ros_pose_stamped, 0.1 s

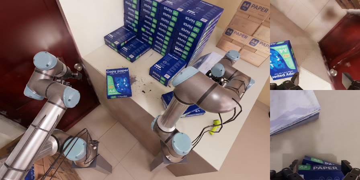R 438 -644 183, 0 0 -100, -94 -35 0, 88. L 380 342 390, 44 5 -90, 7 99 9, 88. Camera -190 -11 1082, 56 -4 -83, -5 -100 1
right_pose: {position: {x: 0.4382, y: -0.6436, z: 0.1826}, orientation: {x: -0.822, y: 0.569, z: -0.001, w: 0.000}}
right_gripper: {position: 0.0876}
left_pose: {position: {x: 0.3795, y: 0.3415, z: 0.3897}, orientation: {x: 0.042, y: 0.973, z: 0.035, w: 0.225}}
left_gripper: {position: 0.0876}

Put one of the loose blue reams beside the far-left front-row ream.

right_pose: {position: {x: 0.4381, y: -0.6435, z: 0.1824}, orientation: {x: -0.822, y: 0.569, z: -0.001, w: 0.000}}
left_pose: {position: {x: 0.3942, y: 0.2739, z: 0.2918}, orientation: {x: 0.170, y: 0.951, z: 0.153, w: 0.210}}
